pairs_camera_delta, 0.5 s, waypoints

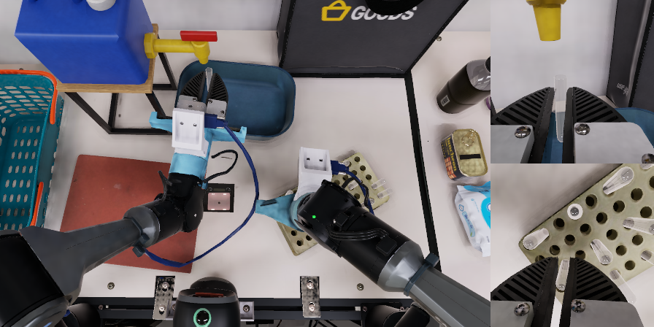R 105 88 636, 1 11 99, 99 10 -2, 9. L -66 -149 616, 17 -94 31, 98 17 -1, 9. Camera 849, 0 -28 -96

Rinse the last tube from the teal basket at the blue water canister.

R: position x=+0 y=+0 z=+0 rotation rx=+0.0 ry=-0.5 rz=+0.2 grip=+17 | L: position x=-6 y=-4 z=-6 rotation rx=+1.2 ry=+1.1 rz=-1.9 grip=-9
